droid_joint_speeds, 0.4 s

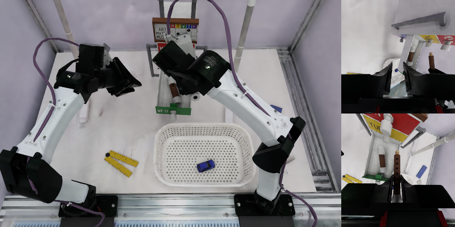R joints 53 105 126 -80 38 26, 305 -54 318, 73 -5 -68, 17 -95 25, 20. L joints -15 80 78 -40 17 -45, 345 136 260, 60 -46 -65, 15 -74 66, 30. Camera -175 0 944, 51 2 -86, 0 -100 -2

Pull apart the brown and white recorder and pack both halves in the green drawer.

[0.00, 0.15, 0.16, -0.08, 0.01, 0.05, 1.00, 0.04, -0.02, -0.04, 0.02, 0.03, 0.01, 0.66]
